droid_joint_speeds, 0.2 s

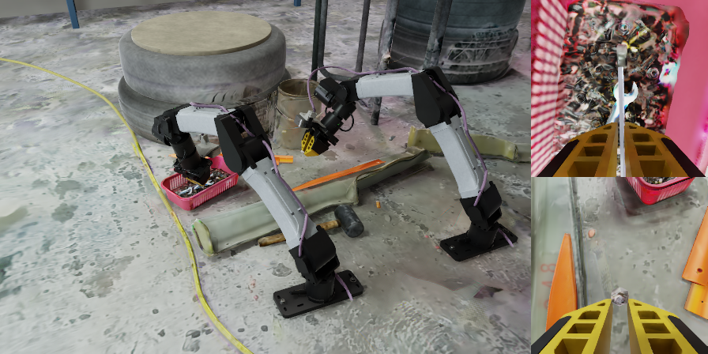R joints 21 130 110 -52 -41 -61, 428 55 101, -2 70 -72, 100 0 -3, 12. L joints 23 142 126 -72 19 76, 473 374 43, 17 -28 -94, -80 -59 3, 4. Camera -586 593 788, 77 -31 -56, -37 -93 0

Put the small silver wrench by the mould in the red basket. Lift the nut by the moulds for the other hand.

[0.00, -0.01, -0.03, 0.03, -0.01, 0.01, 0.91, 0.01, -0.02, 0.00, 0.01, -0.02, 0.01, 1.00]
